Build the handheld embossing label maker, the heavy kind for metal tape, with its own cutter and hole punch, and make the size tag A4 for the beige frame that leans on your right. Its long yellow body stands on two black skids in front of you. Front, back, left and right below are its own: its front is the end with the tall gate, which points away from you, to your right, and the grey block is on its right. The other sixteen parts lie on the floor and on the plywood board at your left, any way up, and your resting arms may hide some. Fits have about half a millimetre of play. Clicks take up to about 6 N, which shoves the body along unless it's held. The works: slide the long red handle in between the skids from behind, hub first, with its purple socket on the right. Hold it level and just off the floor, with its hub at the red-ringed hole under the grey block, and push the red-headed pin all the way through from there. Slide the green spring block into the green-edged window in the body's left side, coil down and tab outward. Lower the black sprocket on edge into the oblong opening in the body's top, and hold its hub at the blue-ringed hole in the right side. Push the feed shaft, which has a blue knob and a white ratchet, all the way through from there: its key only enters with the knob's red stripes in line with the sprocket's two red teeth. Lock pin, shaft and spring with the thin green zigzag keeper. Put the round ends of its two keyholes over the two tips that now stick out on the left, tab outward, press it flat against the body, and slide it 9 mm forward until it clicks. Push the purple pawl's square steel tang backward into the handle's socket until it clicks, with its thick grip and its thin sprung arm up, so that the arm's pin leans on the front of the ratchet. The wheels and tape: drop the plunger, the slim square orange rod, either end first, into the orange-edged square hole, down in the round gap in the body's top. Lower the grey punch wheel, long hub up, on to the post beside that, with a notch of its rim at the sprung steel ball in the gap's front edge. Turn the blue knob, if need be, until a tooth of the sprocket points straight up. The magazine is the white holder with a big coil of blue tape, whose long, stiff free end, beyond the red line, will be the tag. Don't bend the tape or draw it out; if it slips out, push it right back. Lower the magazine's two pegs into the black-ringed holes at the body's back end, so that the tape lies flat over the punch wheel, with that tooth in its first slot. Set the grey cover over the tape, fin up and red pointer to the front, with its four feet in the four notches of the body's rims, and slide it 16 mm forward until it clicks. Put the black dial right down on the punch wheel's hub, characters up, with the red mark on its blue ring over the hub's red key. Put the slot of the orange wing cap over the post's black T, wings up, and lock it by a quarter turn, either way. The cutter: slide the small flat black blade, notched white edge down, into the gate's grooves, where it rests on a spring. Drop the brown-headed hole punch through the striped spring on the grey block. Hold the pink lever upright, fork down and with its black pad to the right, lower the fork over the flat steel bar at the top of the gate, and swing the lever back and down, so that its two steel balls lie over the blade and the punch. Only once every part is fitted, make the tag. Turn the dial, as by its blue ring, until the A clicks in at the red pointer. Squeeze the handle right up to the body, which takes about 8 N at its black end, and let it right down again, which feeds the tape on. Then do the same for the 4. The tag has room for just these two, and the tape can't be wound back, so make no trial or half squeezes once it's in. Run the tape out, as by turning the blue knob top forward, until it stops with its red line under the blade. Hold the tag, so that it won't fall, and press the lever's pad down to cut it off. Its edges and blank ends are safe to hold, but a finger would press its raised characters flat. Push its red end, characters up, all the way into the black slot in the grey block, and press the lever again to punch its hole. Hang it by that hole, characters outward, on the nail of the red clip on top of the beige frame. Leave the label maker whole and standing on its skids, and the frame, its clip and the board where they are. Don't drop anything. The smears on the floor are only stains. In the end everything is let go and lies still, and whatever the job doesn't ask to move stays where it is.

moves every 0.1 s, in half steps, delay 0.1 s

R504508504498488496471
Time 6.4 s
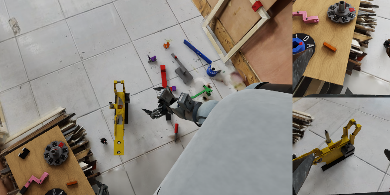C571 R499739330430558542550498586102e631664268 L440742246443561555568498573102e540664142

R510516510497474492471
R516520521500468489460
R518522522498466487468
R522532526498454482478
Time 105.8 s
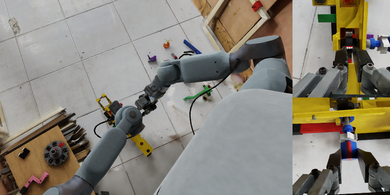C571 R490780321451580466434491574024e597669342 L477776311487599511573502568009e440674226

R498496496499500501490
R494498497493500496490
R490498493490500493490
R488496492493500496490
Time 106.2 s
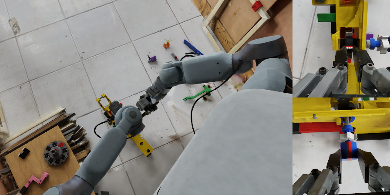C571 R490780321453580463433495574024e597669341 L477776311488599511573502568009e440674226

R487496491
R491496492
R493496493
R494496495
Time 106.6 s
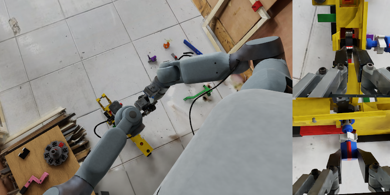C571 R489780320454580463434496575024e596670341 L477776311488599511573502568009e440674226

R494496495
R494496495
R494496495
R496496496
R496498496
R496498496
R497498497
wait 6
R494498495 L499500501
R488498492 L497498500
R487498491 L496498502
R490496490 L496498502
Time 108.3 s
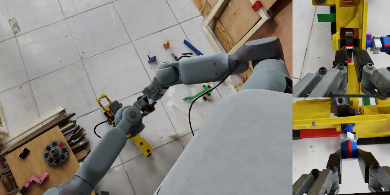C571 R487780319453580463434496575024e595670341 L477776311488599511573502568009e440674226

R490496490500498500490
R491496492 L499498501500500500514
R494496495
R496498496
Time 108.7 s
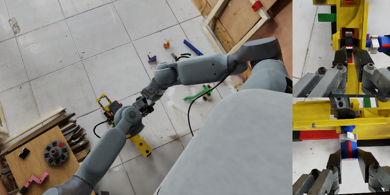C571 R486780318454580462433496574024e595671341 L477776311488599511573502568018e440673226

R497498497 L500498503501500501494
L500498503503500500492
L500500503500500500494
hold
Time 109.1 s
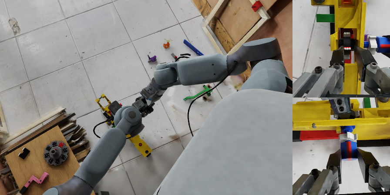C571 R486780318454580462433496574024e594671341 L477776311487599511573502568015e440673226

hold
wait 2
R503502500
R507506498
R506506500
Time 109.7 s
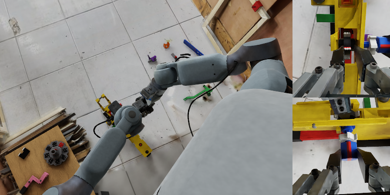C571 R486780318454580462433496574024e594671341 L477776311487599510573502568015e440673226

R506504500
R506504500501500499524 L501484501
R506504500501500499524 L504470498
R507504501501500499520 L504458498
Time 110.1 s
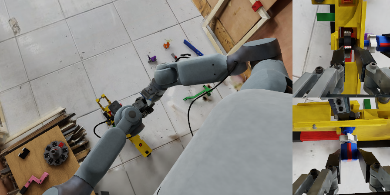C571 R485779316453579461432496574041e595671341 L478774310488599510573502568014e440673226

R512510508501502496506 L501456501
R513512509 L501436499503502503500
R512512511 L503416497504506504500
R520494519 L504422504509522514513
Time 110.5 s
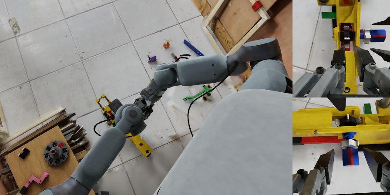C571 R485779316453579461433496574046e595670341 L479762309487599511574503567013e436670226

R529478527 L503440508513534524513e472458518
R557470542501500490495 L506456503516544529514e472458518
R576472547499500480495 L503456506518550533508
R601492562499500469491 L504458504519554532500
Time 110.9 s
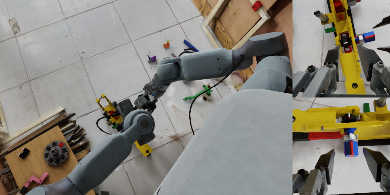C571 R494772321458581460432502574043e598664344 L480752311473592528589512544029e431663227

R614508569497498462494 L500460506524554530500
R624520578497500459500 L499462504526552527500
R628524579497500456500 L503464503528552526500
R631526577497500456500 L506466500530552523500e467468450
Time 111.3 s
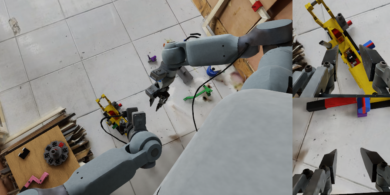C571 R516772332481587454433523571037e599658349 L480743313472577557596527512031e425655224

R628526579499502458500 L508470494532552519500e466464443
R633530578497502456500 L511474488533550515500
R631530577497500456500 L511474491534552513500
R628532577499500458500 L505478491534552510500
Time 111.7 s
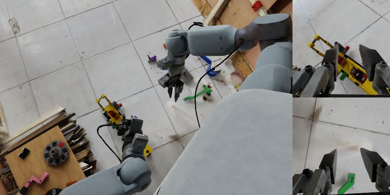C571 R539775344507587451441543568037e595657352 L485736313492556583591538483031e419647215

R628532574499502458500 L498480496537550507500e477458457
R631534574497502456500 L493482499537548504500e485472461
R630534572497502456500 L490486499537548504500
R584520548501504473500 L484494502521526504500
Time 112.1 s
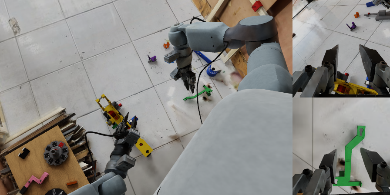C571 R559780355528581448452559565037e587660353 L487731312521533592582546465031e416641209

R542508526504504487500e485496508 L477508501504504504500
R520500511503502494500e497490509 L494498500
R519502512
R519502509
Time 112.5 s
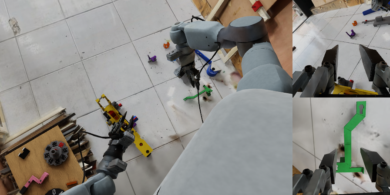C571 R564781358534578448457562565037e582662354 L485732312526529592579549462031e415640208

R519502509
R517502508
R517502508
R517502508
R517502508
R513502507
R510500504
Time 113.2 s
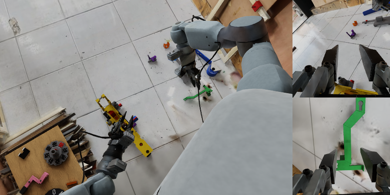C571 R566782359534578448458562566037e582662354 L485731312526528592578549462031e415639208

R504500501
R504500501
hold
hold
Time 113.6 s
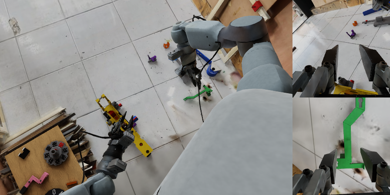C571 R566782359534578448458562566037e582662353 L485731312526528592578549462031e415639208

R508514491
R514526483
R515528478
R511522483
R508518488e497492506
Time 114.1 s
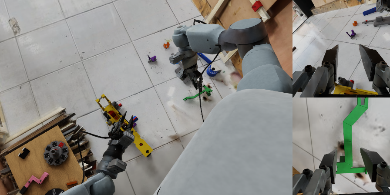C571 R569786357535578449458562566037e582663353 L485731312526528592578549462031e415639208

R507514490501500501489e495490509
R510510495503498500489
R508510494500500500492
R504512490
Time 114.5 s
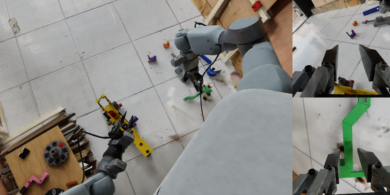C571 R570789355534579449458561567027e582663353 L485731312526528592578549462031e415639208

R504512490
R503508494500500500474e492494506
R501504496500500500474e490490510
R503500503500498500484
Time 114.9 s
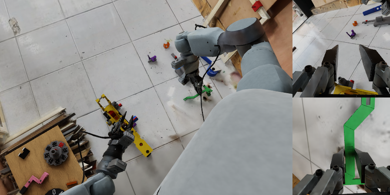C571 R570791353534579448458562567014e581663353 L485731312526528592578549462031e415639208

R502498504500500500488
R499500501500500500488
R499500501500500500488
R499492501
R499486501
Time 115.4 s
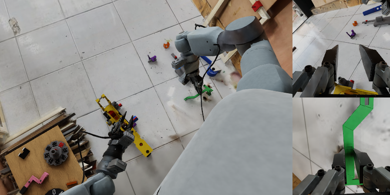C571 R571790353534579449458562567014e582661354 L485731312526528592578549462031e415639208

R499460501
R497438500
R493456499
R487486496e502482510
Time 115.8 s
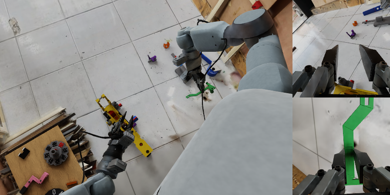C571 R572783354535579449459562567014e585656356 L485731312526528592578549462031e415639208

R491500495e495494506
hold
hold
hold
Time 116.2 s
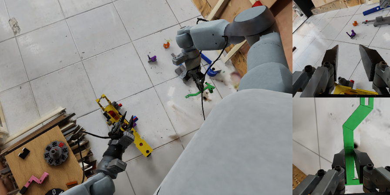C571 R571782354534579449458562567014e585654357 L485731312526528592578549462031e415639208

R453472489490512505490
R412442477482524508490
R385430480481530512490
R388432479481530512490
R389434478481530512490
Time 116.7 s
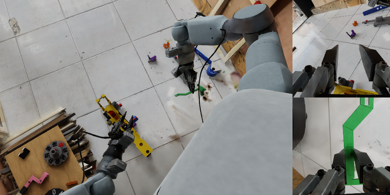C571 R551769348518572433467569564014e583653359 L485731312526528592578549462031e415639208

R388434479479530513490e471470522
R395434481481528512490
R402438482483528512490
R396436476482530516490
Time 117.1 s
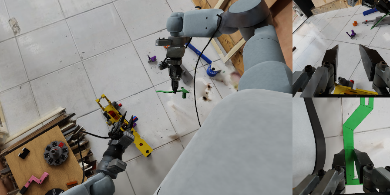C571 R528756343495562422473575561014e580650361 L485731312526528592578549462031e415639208

R390436474482530519490
R390438474482530519490
R389438472484530520490
R389440472486530520490e513496498
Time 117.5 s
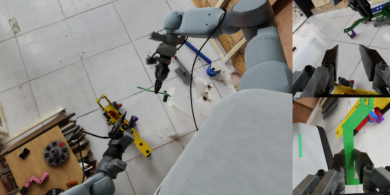C571 R505743338468549419476579557014e582650361 L485731312526528592578549462031e415639208

R390440471485530522490e513498498
R392442469487528523490
R392442469488528522490
R434462479492516514490
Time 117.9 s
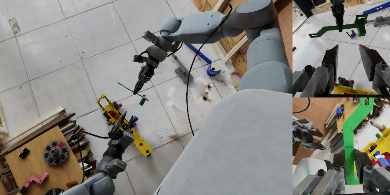C571 R482732333444535425477580555014e584651360 L485731312526528592578549462031e415639208

R480484486497504506490
hold
R499496501
hold
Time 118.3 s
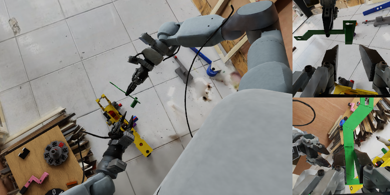C571 R479730331442533426476580555014e585651359 L485731312526528592578549462031e416640209

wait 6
L506508520
L511514535
L511512532
L508512524
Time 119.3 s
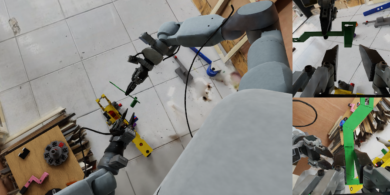C571 R479730331442533426476580555014e585651359 L486733317527528592578549462031e416641212

L508512524
L508510524501500499500
L505508518
L503510514
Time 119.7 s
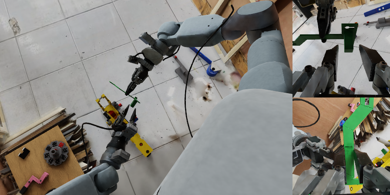C571 R479730331442533426476580555014e585651359 L487734321526528592579549463031e418644215

L506506514499500499490
L506506514500500500490
L506504517500500500493
L505506513
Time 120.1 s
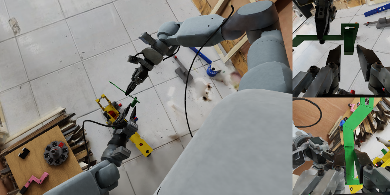C571 R479730331442533426476580555014e585651359 L488735323527528592579549463023e418645217

L502504507500500500478e504510496
L501504501500500500478e501508493
L500502500500500500487
L500502500500500500487
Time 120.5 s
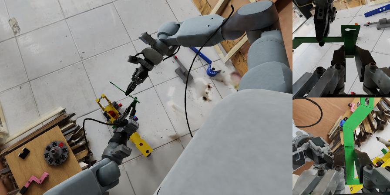C571 R479730331442533426476580555014e585651359 L489735324527527592579549463013e419646217

L500502500500500500487
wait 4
R500500500500500500516
R500500500500500500516
R500500500500500500514
hold
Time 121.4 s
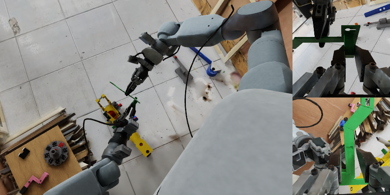C571 R479730331442533426476580554028e586651359 L489736324527527592579549463013e419645217

hold
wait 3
R513494515 L482456481489504495490
R525488532 L466412460478510491490
R534494543507498501500 L440396447473514488490
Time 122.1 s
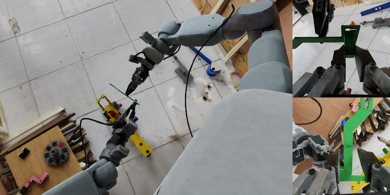C571 R482728333442532425476581554028e586650359 L485729320531535589579542456013e416636211

R535502541513494501500 L440416433466518484490e473362403
R526534508533486503514 L424460418459520486490e489390410
R516564480548480507514 L414488416457522487490
R513576451554472512510 L430550446470514494490
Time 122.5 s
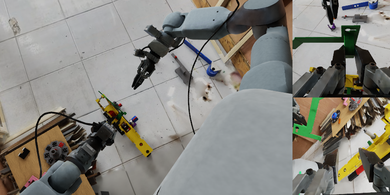C571 R487734338446545429471569566036e588647360 L475720304547552572575519437013e411616198

R511582447557470512500 L447600475484506499490
R513588449557472515500 L479632475486504498490e502586530
R514592444556470519500 L478636479487502499490e508596524
R517602441553470522500 L480632486491502497490
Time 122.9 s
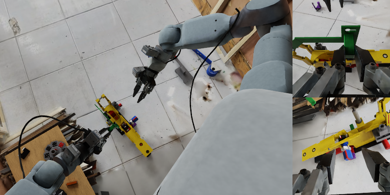C571 R490756331453571447447526581042e590646359 L466742297553560561572507431013e412623202

R514604442552470527500 L481632488493502499490
R502590442535480519500 L478634485492502500490
R491574445517488508500 L480632484492504500490e535604524
R489540471507494504500e490536485 L489622495492502500490e540604521
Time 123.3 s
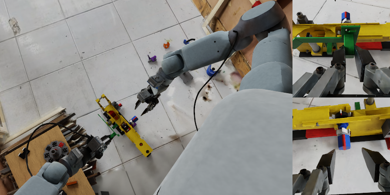C571 R489774322450577460434496575042e590651357 L464767293556562555569502428013e417641210

R500516492e502518489 L496612507493500499490
R502504504 L515568525
L522532532
L515508522e509516503
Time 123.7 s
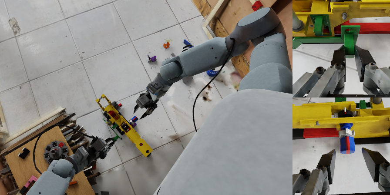C571 R489776321450577460433495574042e589655356 L466782296556564553569499427013e423655214

L506500511e504510493
hold
hold
hold
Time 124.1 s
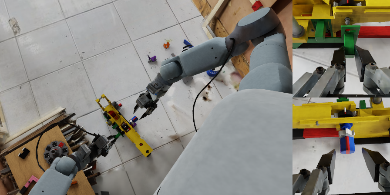C571 R489776321450577460433495574042e589655356 L467782298556563553569500428014e424657215

hold
R496508496500500500495
R493514493500500500495
R493514490
R497510497
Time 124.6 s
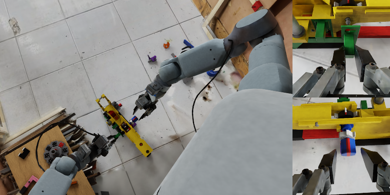C571 R488778319450577460433495574038e588656355 L467782298556563553569500427014e424657215

R498510496501500501494
R497512494501500501494
R495512490
R494512492
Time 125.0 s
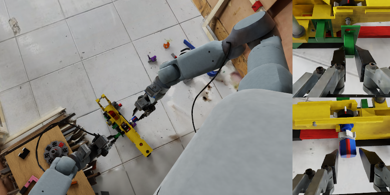C571 R487779319450577461433494574033e587658355 L467782298556563553569500427014e424657215

R497508494
R500506497501500499468
R503502500501500499468
R501500499500500500478
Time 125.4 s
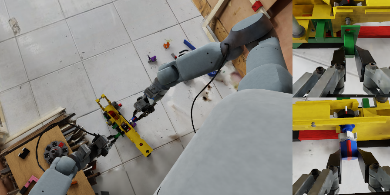C571 R486781318450577461433494574024e586659354 L467782298556563553569500427014e424657215

R501502499500500500478
R501502499500500500478
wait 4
L501500501
R500500500 L506500503
R499498499 L507500504
L507500507
L507500507
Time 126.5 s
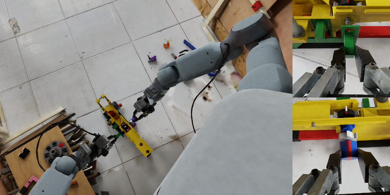C571 R486781318450577461433494574024e586659354 L468783298556564553569500427014e424657215

L507500507
R499498499 L507498507
L509498508
R497498497 L510498510
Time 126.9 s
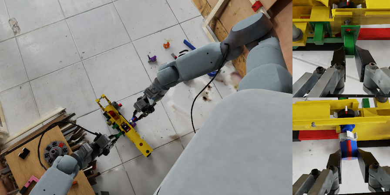C571 R486781318450577461433494574024e586659354 L469783299556564553569500427014e424657215

R497498497 L509498511
R497498497 L510496510e501506493
R497498497 L512496508e503506491
R497498497 L512496508
